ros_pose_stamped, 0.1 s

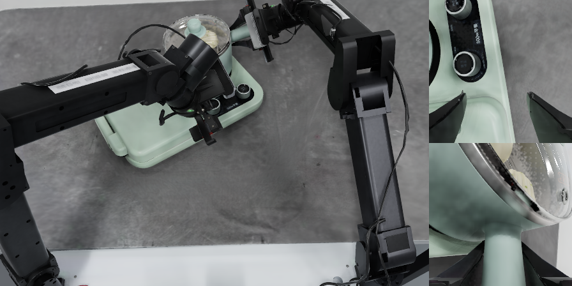R 561 -74 107, 19 80 -57, 68 31 66, 27. L 312 -4 124, 34 -29 -90, -91 -36 -23, 56. Camera -158 -13 752, 54 -1 -84, -4 -100 -1
right_pose: {position: {x: 0.5609, y: -0.0740, z: 0.1070}, orientation: {x: -0.372, y: -0.805, z: -0.454, w: 0.091}}
right_gripper: {position: 0.0272}
left_pose: {position: {x: 0.3125, y: -0.0040, z: 0.1237}, orientation: {x: 0.791, y: -0.568, z: 0.228, w: 0.017}}
left_gripper: {position: 0.0561}

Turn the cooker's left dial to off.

right_pose: {position: {x: 0.5575, y: -0.0685, z: 0.1304}, orientation: {x: -0.350, y: -0.795, z: -0.485, w: 0.105}}
right_gripper: {position: 0.0000}
left_pose: {position: {x: 0.3124, y: -0.0038, z: 0.1238}, orientation: {x: 0.791, y: -0.568, z: 0.228, w: 0.017}}
left_gripper: {position: 0.0567}
